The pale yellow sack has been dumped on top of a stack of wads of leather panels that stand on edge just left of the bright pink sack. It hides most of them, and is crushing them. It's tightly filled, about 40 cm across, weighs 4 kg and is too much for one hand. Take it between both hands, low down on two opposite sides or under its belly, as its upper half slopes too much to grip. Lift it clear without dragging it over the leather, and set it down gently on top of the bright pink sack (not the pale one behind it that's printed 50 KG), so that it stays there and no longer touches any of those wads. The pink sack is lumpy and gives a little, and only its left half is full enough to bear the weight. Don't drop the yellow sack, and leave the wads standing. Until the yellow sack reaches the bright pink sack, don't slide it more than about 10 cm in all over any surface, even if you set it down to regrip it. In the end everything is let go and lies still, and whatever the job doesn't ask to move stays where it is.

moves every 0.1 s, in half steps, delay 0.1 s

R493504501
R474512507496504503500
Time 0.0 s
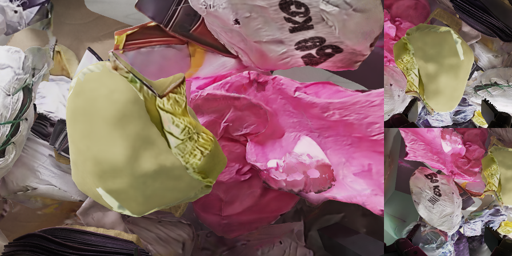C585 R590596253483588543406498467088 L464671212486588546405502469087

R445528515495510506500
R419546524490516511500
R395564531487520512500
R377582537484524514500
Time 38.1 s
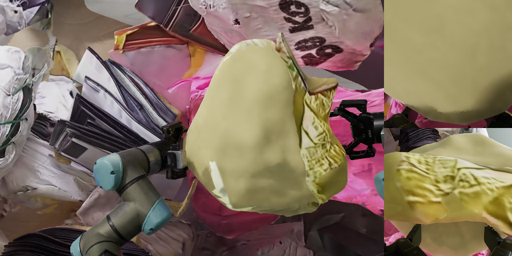C585 R580754270417555496473465590087 L498779263557579522508521403088

R509500500 L518502504
R507500499 L515500505
R505500498 L515500505
R504498500 L513500504
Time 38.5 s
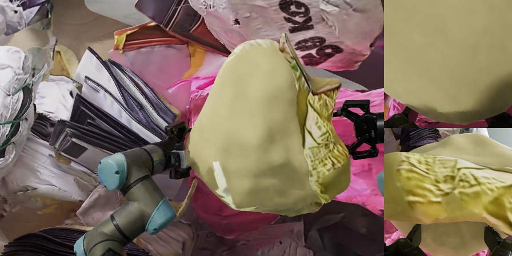C585 R583754269417555496473465590087 L500780263557579521508521402088

R504500500 L513500504
R504498500501500503500 L513500504
L511498505
R500498500 L509498504
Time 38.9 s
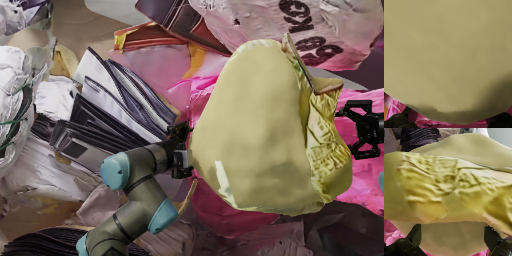C585 R584755270416555496473465590087 L501781263557579521508521402088

R500498500 L509498504
R503498499 L509500504
R503498499 L512500504
R503498499 L512500504
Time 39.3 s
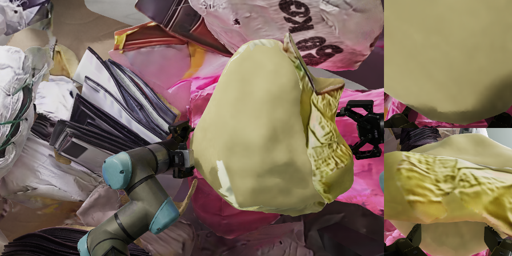C585 R585755270416555496473465590087 L502781263557579522508521403088

L512498504
R503498499 L510498503
L510498503
R503498499 L511500505
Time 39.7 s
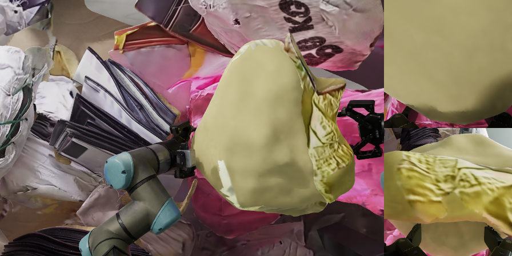C585 R586756270416555496473465590087 L503781263557579522508521402088

R502498501 L511500505
L509498504
R498496499 L507496504
R497496501 L505496503
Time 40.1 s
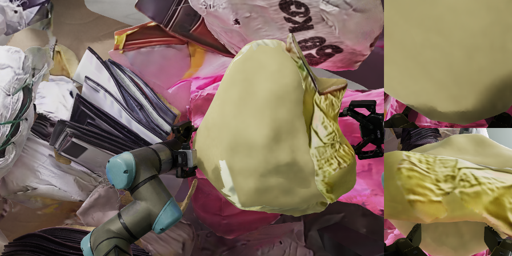C585 R586756270416555496473465590087 L504782263557579521508521402088

R497496501 L504496504
R496496500 L504496504
R496496500 L504496504
R496496500 L504496504
R496496500 L504496504
R496496500 L504496504
R504504500 L513502506503502499500
R513514500 L521510508
R521520499501502503500 L530516508
R516518499 L526514506
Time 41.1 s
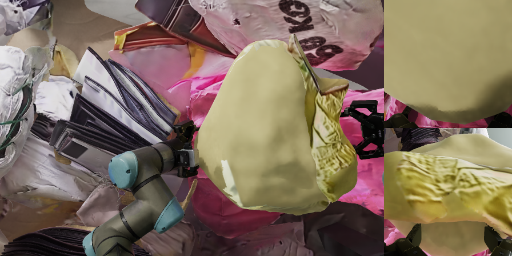C585 R588757270416555496473465590087 L505783264557579521507521403088

R514518498 L526514506503500499500
R514520498 L523516507
R516522499501500503500 L526520506503502499500
R516522499 L525520508
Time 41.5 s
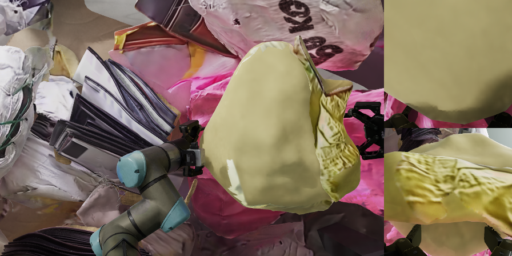C585 R591761270416554498475465590088 L508786264557579522507522403088

R509514500 L519512507
R505516498 L517514506
R504520497503500504500 L514516507502502501500
R507528499 L516524508
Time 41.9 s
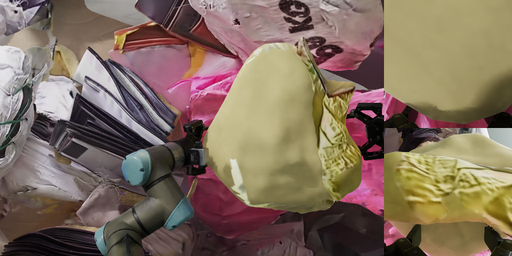C585 R594765270416554498475464590088 L511790265557579522506522403088

R508528497 L517524506
R503516499 L513516504
R501518498501500503500 L511516505
R500520500 L511518505
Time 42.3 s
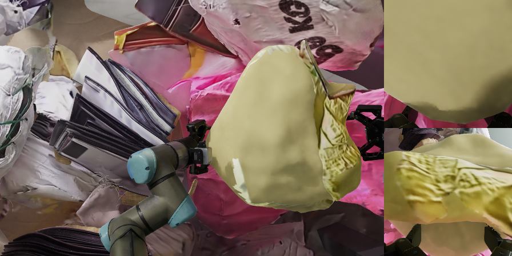C585 R596770269415553499476463590088 L513794265556580521505522403088

R503530499 L513526506503502499500
R503528499501502503500 L512524508
R500520500 L510516507
R498520499 L508516506
